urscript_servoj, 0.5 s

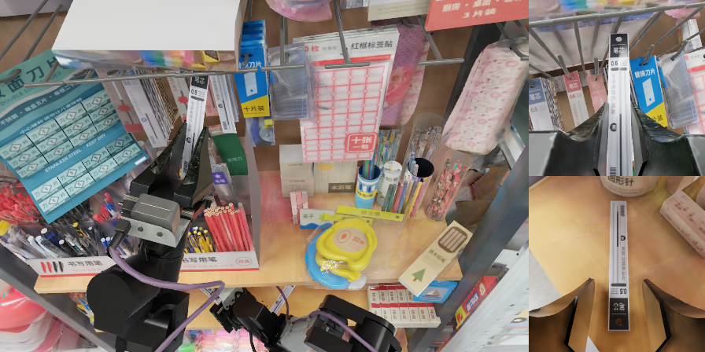R joints 65 126 60 45 10 3, 251 254 28, 54 76 -35, 82 -58 1, 50. L joints -11 57 93 10 8 11, 223 168 699, 65 -27 72, -15 -96 -23, 21. Camera -128 10 1065, 61 13 -78, 8 -99 -10
servoj([1.1419, 2.1967, 1.0532, 0.7777, 0.1794, 0.0603]) # right
rq_move(110) # right
servoj([-0.1950, 0.9889, 1.6302, 0.1697, 0.1334, 0.1872]) # left
rq_move(193) # left

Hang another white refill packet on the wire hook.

servoj([1.1391, 2.2585, 1.0494, 0.7500, 0.1759, 0.0644]) # right
rq_move(123) # right
servoj([-0.1907, 0.9839, 1.6269, 0.1646, 0.1170, 0.1897]) # left
rq_move(227) # left
